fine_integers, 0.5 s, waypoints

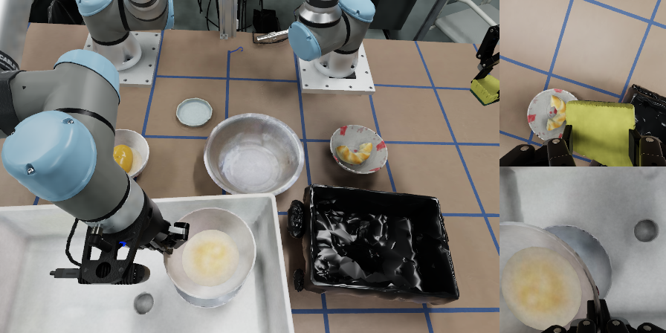R 709 -93 229, 2 20 -98, -4 -98 -20, 7. L 435 506 366, 0 0 -100, 94 35 0, 47. Camera 870 18 798, -50 6 -86, 1 100 6
70949,-9291,22879,-29365,562,-206,696,43517,50627,36645,-17941,-25745,17,4725

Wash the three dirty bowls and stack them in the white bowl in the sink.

70900,-9877,22350,-29182,994,263,5,43525,50624,36654,-17944,-25751,2,708
